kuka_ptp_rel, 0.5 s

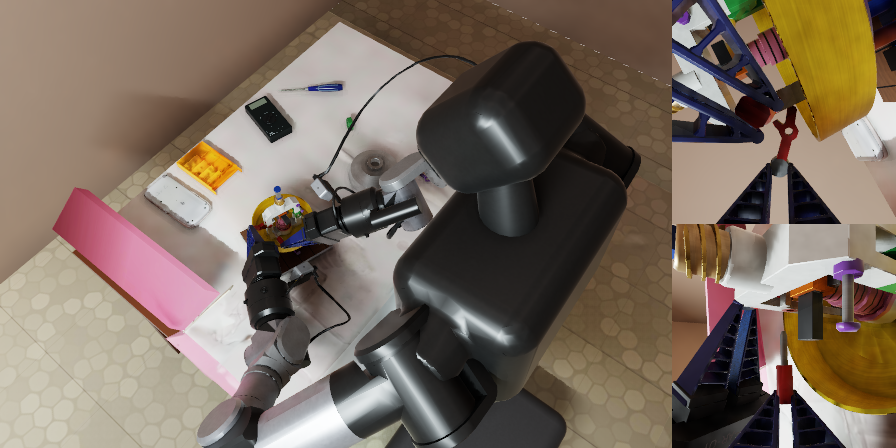R joints -39 -42 67 -117 8 39 43, 389 54 122, 67 58 -46, -14 -51 -85, 10. L joints -37 55 -76 -98 -83 36 64, 464 80 133, 78 -61 -17, 12 41 -90, 13. Camera -42 415 1153, 32 -39 -86, -78 -62 -1

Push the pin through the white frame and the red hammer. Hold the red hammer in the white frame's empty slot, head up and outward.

R: GRIP(0.0)
L: PTP_REL {A1 -1.20, A2 1.37, A3 -0.48, A4 0.05, A5 -1.77, A6 -1.98, A7 -3.07}
L: GRIP(0.0)
